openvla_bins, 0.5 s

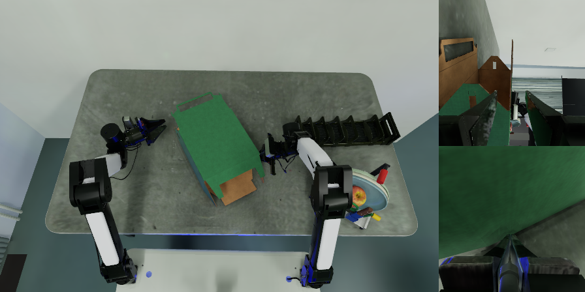R 143 50 1026, -76 28 59, 1 -90 43, 0. L -215 -82 967, 88 -41 23, 1 -47 -88, 35. Camera 959, 2 -44 -90

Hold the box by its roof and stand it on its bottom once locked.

128 128 128 128 128 128 0 129 123 132 129 128 128 101
